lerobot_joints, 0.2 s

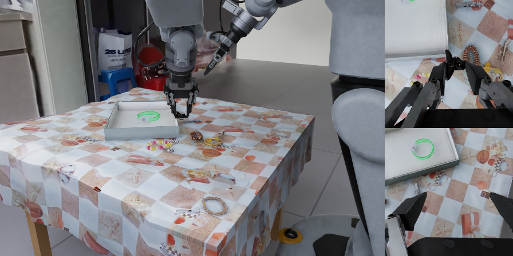R joints 15 25 -69 112 102 -30 32, 526 -210 152, 55 20 -82, 33 -94 0, 97. L joints -23 -43 85 -106 -82 34 -7, 458 70 81, 25 -40 -88, -83 -56 1, 32. Camera -20 823 382, 47 -81 -36, -86 -51 0
{"right_j1.pos": 15.4, "right_j2.pos": 24.9, "right_j3.pos": -68.9, "right_j4.pos": 112.0, "right_j5.pos": 102.5, "right_j6.pos": -30.3, "right_j7.pos": 31.9, "right_grip.pos": 98, "left_j1.pos": -23.0, "left_j2.pos": -43.4, "left_j3.pos": 84.7, "left_j4.pos": -106.0, "left_j5.pos": -82.4, "left_j6.pos": 33.7, "left_j7.pos": -6.9, "left_grip.pos": 32}

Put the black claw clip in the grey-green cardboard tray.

{"right_j1.pos": 15.4, "right_j2.pos": 24.9, "right_j3.pos": -68.9, "right_j4.pos": 112.0, "right_j5.pos": 102.5, "right_j6.pos": -30.3, "right_j7.pos": 31.9, "right_grip.pos": 100, "left_j1.pos": -23.0, "left_j2.pos": -52.0, "left_j3.pos": 83.8, "left_j4.pos": -91.8, "left_j5.pos": -82.4, "left_j6.pos": 33.2, "left_j7.pos": -0.7, "left_grip.pos": 25}
